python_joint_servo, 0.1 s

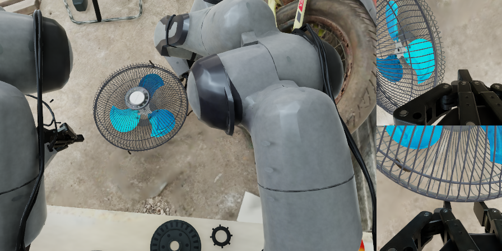R joints 14 62 6 -82 19 137 56, 616 53 58, -19 27 -95, 82 57 0, 36. L joints -5 47 39 -135 -96 114 78, 392 364 87, 37 -53 -77, -44 63 -64, 0. Camera 65 -61 989, 39 9 -92, 7 -100 -6
right.servo_j([0.244, 1.086, 0.097, -1.439, 0.338, 2.392, 0.971])
right.gripper.move(0.036)
left.servo_j([-0.095, 0.827, 0.672, -2.353, -1.682, 1.993, 1.359])
left.gripper.move(0.000)

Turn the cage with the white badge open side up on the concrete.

right.servo_j([0.234, 1.014, 0.107, -1.520, 0.349, 2.394, 0.961])
left.servo_j([-0.098, 0.822, 0.674, -2.361, -1.682, 1.994, 1.361])
